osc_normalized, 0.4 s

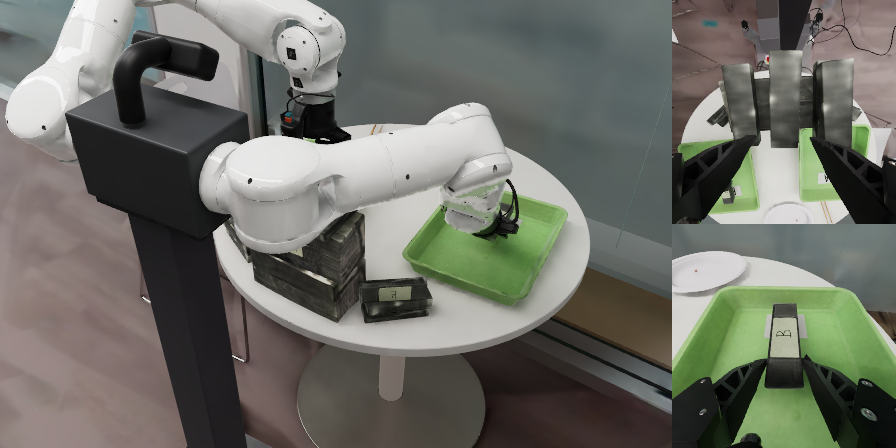R 622 -326 47, 70 0 -71, 0 -100 0, 41. L 323 -54 272, 1 0 -100, 11 99 0, 65. Camera -537 -608 922, 69 41 -60, 50 -86 -1

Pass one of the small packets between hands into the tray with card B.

[-0.010, 0.006, -0.125, 0.004, -0.002, -0.003, -0.51, -0.001, -0.002, -0.124, 0.006, 0.002, -0.003, 0.29]
